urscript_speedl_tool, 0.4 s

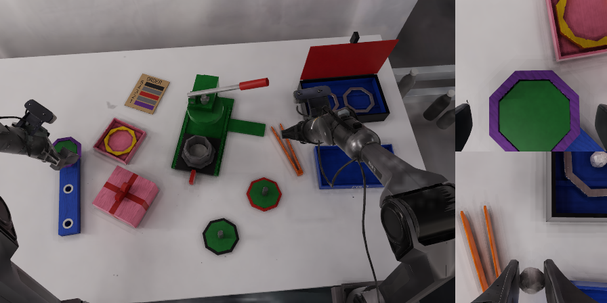R 196 791 422, -4 91 42, 99 -2 13, 18. L -413 782 379, 24 91 33, 81 0 -59, 95. Camera 860, 0 91 42, 100 0 0

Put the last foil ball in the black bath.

speedl(in_tool([0.047, 0.101, 0.013, -0.02, -0.05, 0.06]), a=5) # right
rq_move(244) # right
speedl(in_tool([0.000, 0.000, 0.000, 0.00, 0.00, 0.00]), a=5) # left
rq_move(20) # left
